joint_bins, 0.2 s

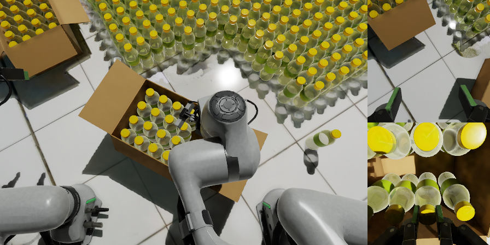R joints -11 -61 64 -158 56 108 -50, 211 -115 178, 0 0 -100, 88 -47 0, 30. L joints 6 -62 7 -161 1 125 10, 343 445 370, 44 -2 -90, 3 -100 4, 90. Camera 57 -47 925, 28 3 -96, 2 -100 -3

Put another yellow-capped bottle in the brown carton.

128 128 128 128 128 128 128 0 128 128 128 128 128 128 128 253
